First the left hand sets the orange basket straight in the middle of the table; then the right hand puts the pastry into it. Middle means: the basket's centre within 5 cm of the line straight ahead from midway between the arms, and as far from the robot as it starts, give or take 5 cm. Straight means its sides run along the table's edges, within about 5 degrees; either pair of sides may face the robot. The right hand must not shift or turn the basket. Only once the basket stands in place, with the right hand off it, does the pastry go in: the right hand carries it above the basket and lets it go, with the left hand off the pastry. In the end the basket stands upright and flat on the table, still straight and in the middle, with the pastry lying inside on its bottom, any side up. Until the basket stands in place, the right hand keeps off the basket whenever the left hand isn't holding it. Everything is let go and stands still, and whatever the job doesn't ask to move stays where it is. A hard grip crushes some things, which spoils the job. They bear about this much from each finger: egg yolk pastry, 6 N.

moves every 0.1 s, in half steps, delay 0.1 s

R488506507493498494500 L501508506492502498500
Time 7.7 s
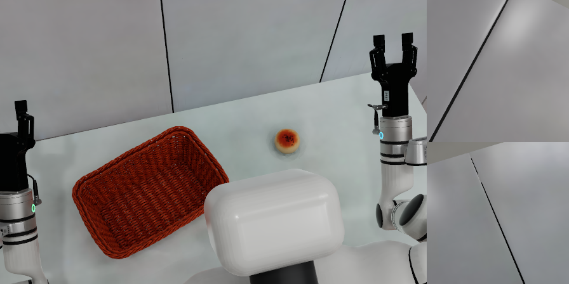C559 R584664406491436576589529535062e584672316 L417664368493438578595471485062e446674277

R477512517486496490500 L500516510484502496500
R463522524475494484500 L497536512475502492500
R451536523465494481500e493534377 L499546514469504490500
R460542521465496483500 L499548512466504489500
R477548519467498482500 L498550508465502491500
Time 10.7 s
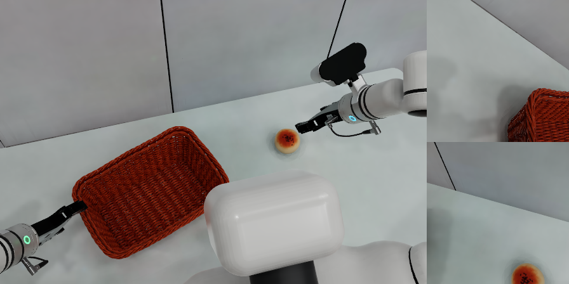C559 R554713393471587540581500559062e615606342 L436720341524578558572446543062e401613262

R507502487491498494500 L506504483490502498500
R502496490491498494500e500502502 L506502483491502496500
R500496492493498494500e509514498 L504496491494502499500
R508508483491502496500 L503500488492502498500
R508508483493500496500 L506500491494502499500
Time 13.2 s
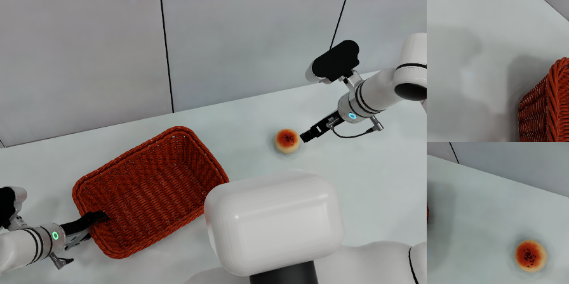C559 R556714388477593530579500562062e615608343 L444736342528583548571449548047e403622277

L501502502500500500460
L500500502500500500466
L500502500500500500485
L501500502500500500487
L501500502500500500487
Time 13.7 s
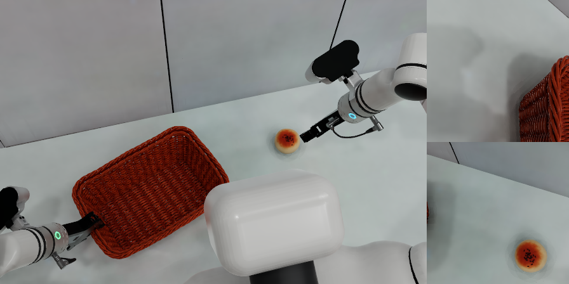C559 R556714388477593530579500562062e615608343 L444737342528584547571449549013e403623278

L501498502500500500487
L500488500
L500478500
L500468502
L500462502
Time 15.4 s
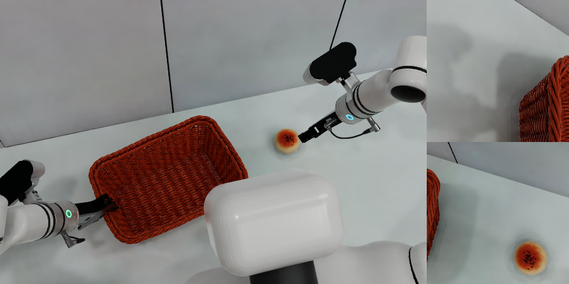C559 R555718389477593530579500562062e614611343 L456730352537582545576446535013e407617289

R499510498e507520498 L515500508493508502490
R502504499 L500500502496506507490
R499528506 L525498523500518508490
R495552513 L548500539501526506490
R490560506 L557498545503528505490
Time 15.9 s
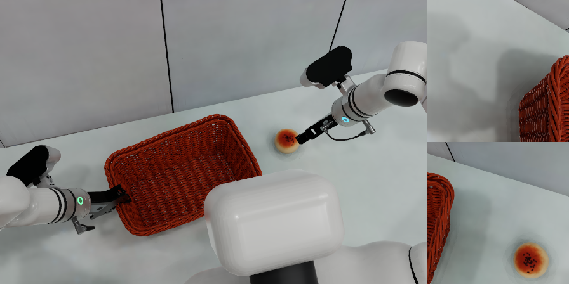C559 R555724391477593530579499561062e613617344 L461730356539584538581449530013e409618295

R492536500 L536498528502516500490
R491530502 L522510518502508499490e505530503
R496532509e494536499 L514522512500506500490e503540497
R495534505e495538497 L513526507500508502490
R496530501 L514522503500506500490
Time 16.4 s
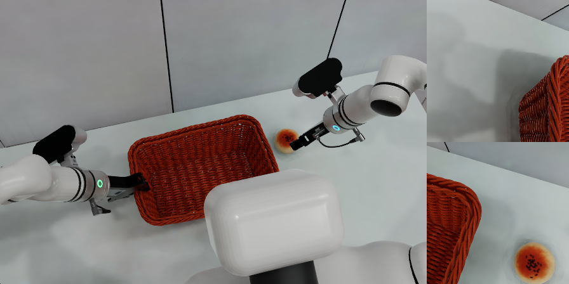C559 R553732393477593530579500562062e610625345 L467733361543584535583449521013e413624300

R498524500 L509516504
R498518501 L502514500
R498516501 L498510500
R498514501 L500508502e497522487
R498514501 L500510502e498526485
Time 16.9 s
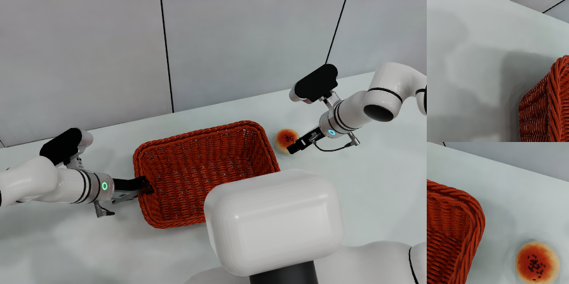C559 R552737394477593530579500562062e608629345 L469735361544583535583448520013e414628300

R498514501 L496514499
R500510500 L499510498
R500506498
hold
hold
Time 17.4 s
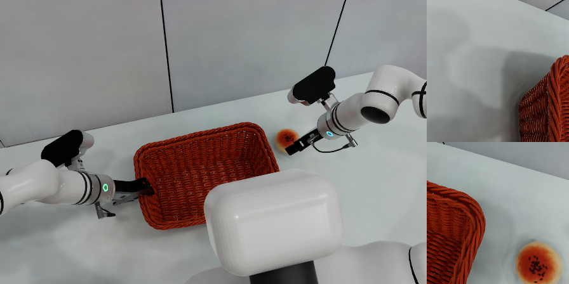C559 R552739394477593530579500562062e607631345 L469737361543583534583448520013e414631298

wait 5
L500500500500500500528
L500500500500500500528
L499502498500500500522
L499502496500500502505
hold
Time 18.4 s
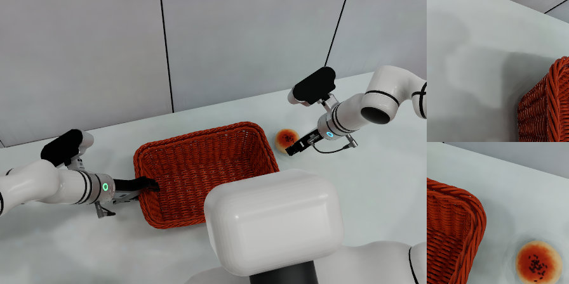C559 R552739394477593530579500562062e607631345 L468737361543583535583448521039e414631298

hold
hold
L490482491
L479464485
L460438478
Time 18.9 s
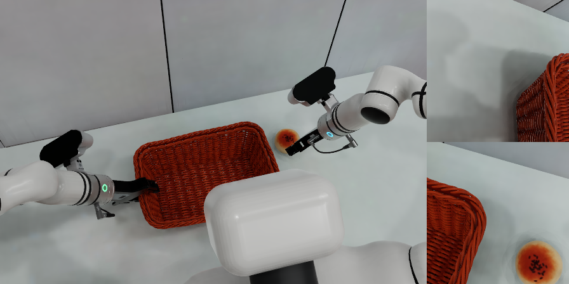C559 R552739394477593530579500562062e607631345 L467733360543583535584449520039e412627295

L449422471e459444442
L439424471e462452435
L433438469
L438448475
L443452482
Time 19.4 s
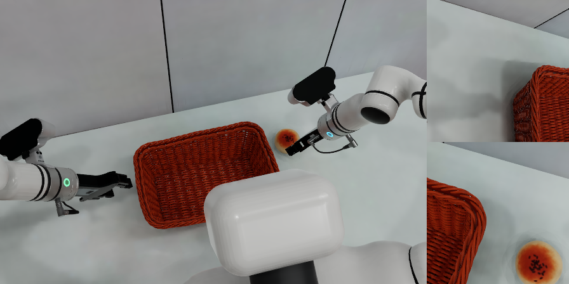C559 R552739394477593530579500562062e607631345 L453714354543583535584449519039e404616284

L466474488
L485494494
L501502496
hold
hold
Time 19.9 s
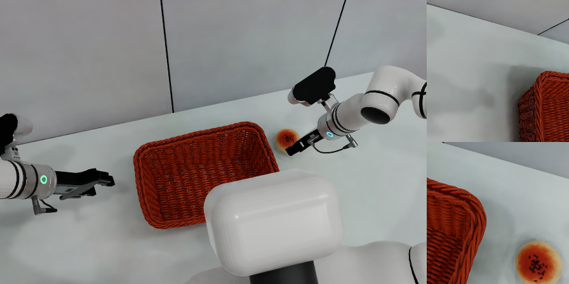C559 R552739394477593530579500562062e607631345 L450712352543583535583449520039e403613280

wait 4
R497504503
R495508505
R491508504
R491506504
R491506504
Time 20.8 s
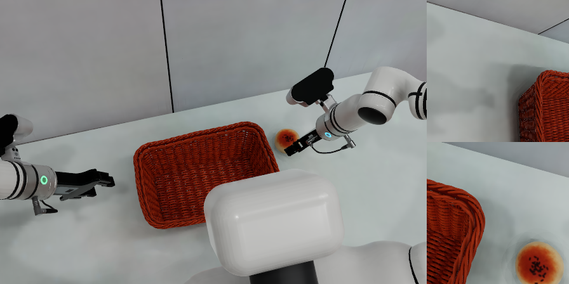C559 R551741395477593530579500561062e606633345 L450712353543583535583449520039e403613280

R493508504
R490508506
R493506504
R491506504
R492508506
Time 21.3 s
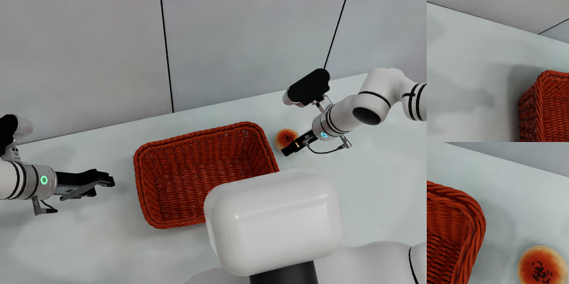C559 R550743396477593530579500561062e604634346 L450712353543583535583449520039e403613280

R492508508
R492506506
R491506504e495514497
R490506506e495514497
R495510505
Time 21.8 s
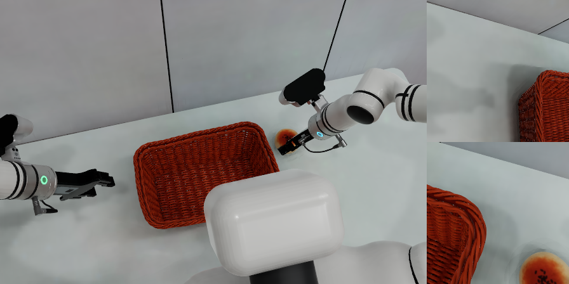C559 R548744398477593530579500562062e602637346 L450712353543583535583449520039e403613280

R497508503
R493506504
R492506508
R490506508
R490504506
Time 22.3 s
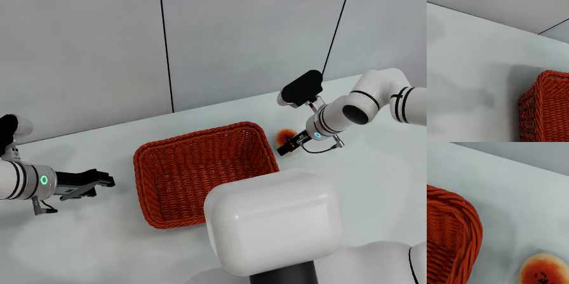C559 R548747399478593529579500561062e599639345 L450712353543583535583449520039e403613280

R490506506
R492508508
R490508506
R491504504
R493502504500500502495
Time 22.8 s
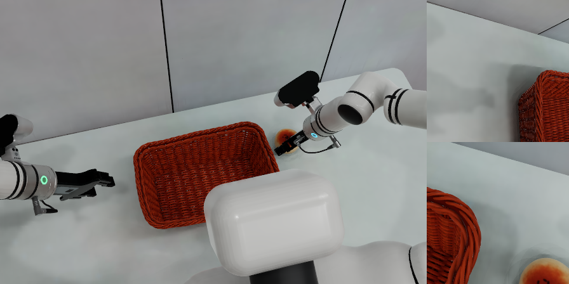C559 R547749399478593529579500561062e597641345 L450712353543583535583449520039e403613280

R495502505500500502495
R495500503502500500495
R496500501502500500495
R498498501500498500495
R500498502500500500495
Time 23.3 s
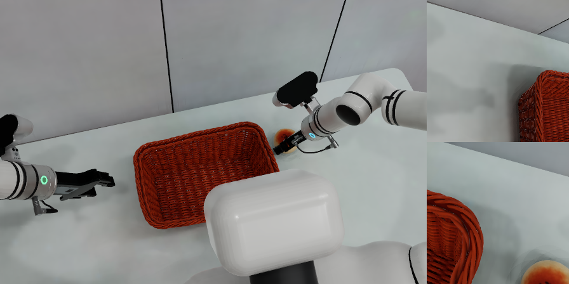C559 R546750400477593530579500562054e597641345 L450712353543583535583449520039e403613280

hold
hold
hold
hold
R502484500
R504470501
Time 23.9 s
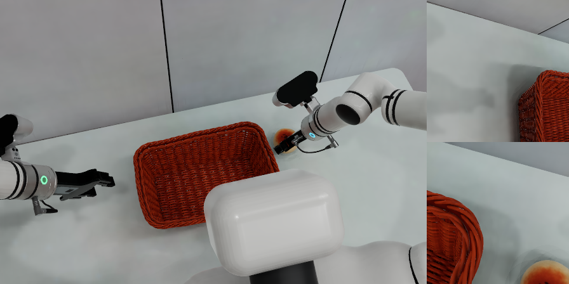C559 R546749399477593529579501561051e598639346 L450712353543583535583449520039e403613280

R511442507
R514422510
R513410514
R514412510
R508448508
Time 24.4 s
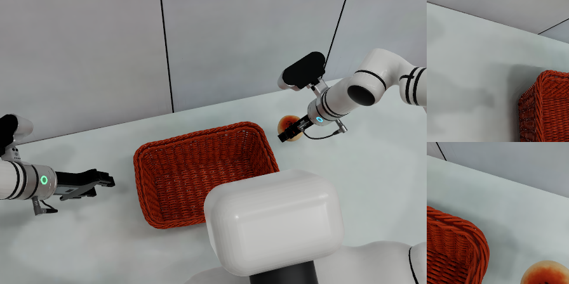C559 R547730400476593530579500562051e603630347 L450712353543583535583449520039e403613280

R506482508
R504500499
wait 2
R499476496
R496450491
R473450483
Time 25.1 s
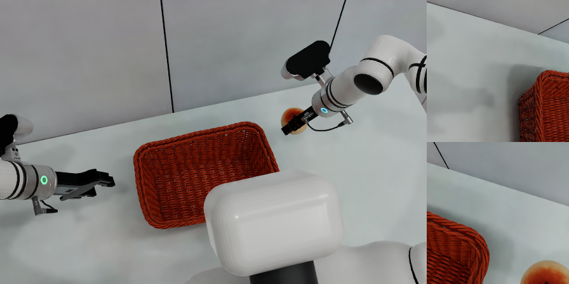C559 R547724399477593529579501561051e604625348 L450712353543583535583449520039e403613280

R453464472
R447476466
R445488466
R442500459
R439502456
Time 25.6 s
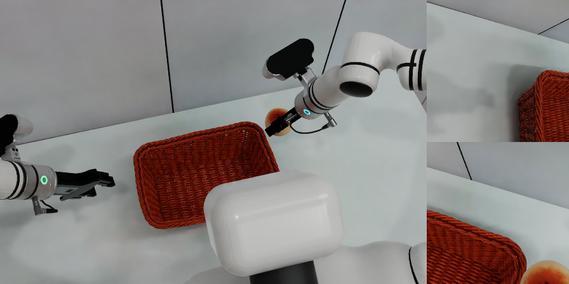C559 R535719391477593530580500560051e600621350 L450712353543583535583449520039e403613280

R438502458
R436502458
R437504456
R439506456
R439512454
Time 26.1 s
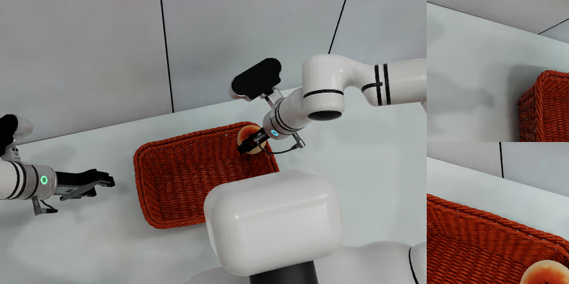C559 R521720381477593530580500560051e589625352 L450712353543583535583449520039e403613280

R439514456e447532499
R447532462e452544494
R454550468
R464556469
R473556475
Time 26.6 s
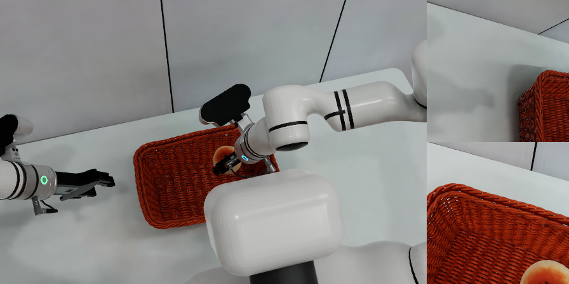C559 R508730372477593530579499561051e578634351 L450712353543583535583449520039e403613280

R483554486
R492550490
R492538492
R494522492
R493518494
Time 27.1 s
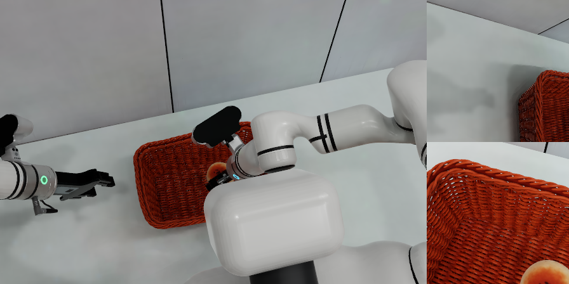C559 R507739371477593530579500561051e574641349 L450712353543583535583449520039e403613280

R495520497
R497520495
R497516495
R497514497e500520490
R497514497e500520490
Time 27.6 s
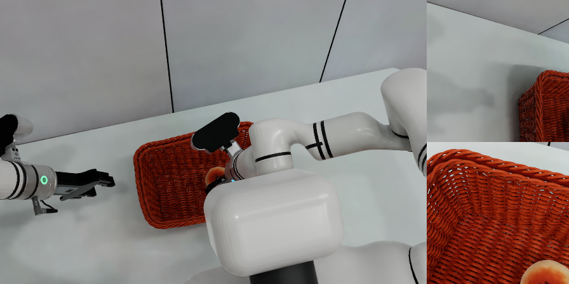C559 R506743371477593530579500561051e573644347 L450712353543583535583449520039e403613280

R497516495
R497514495
R497508497
R497504497
hold
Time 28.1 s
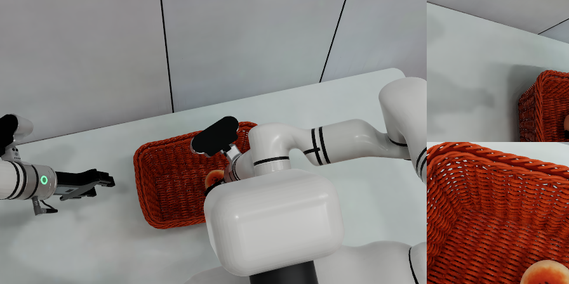C559 R506745370477593530579500561051e573646346 L450712353543583535583449520039e403613280

hold
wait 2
R500500500500500500510
R500500500500500500510
R500500500500500500507
hold
